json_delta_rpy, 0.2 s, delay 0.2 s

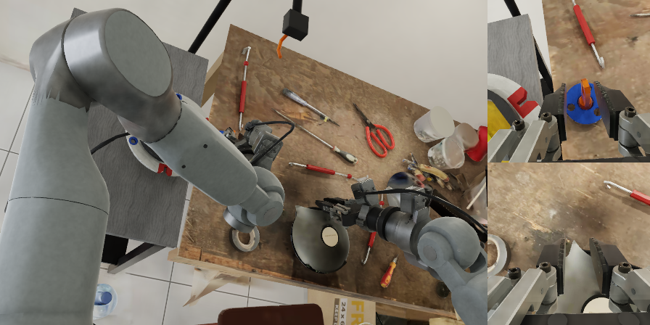R 420 -318 142, 40 25 -88, 52 -86 0, 24. L 540 -98 100, 70 -9 -71, -17 -98 -4, 25. Camera 82 235 926, 40 -37 -84, 11 -89 44

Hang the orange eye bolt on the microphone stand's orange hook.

{"left": {"position": {"x": -0.6, "y": -3.1, "z": -6.7}, "rotation": {"roll": -0.6, "pitch": 0.7, "yaw": 4.1}, "grip": 0.23}}
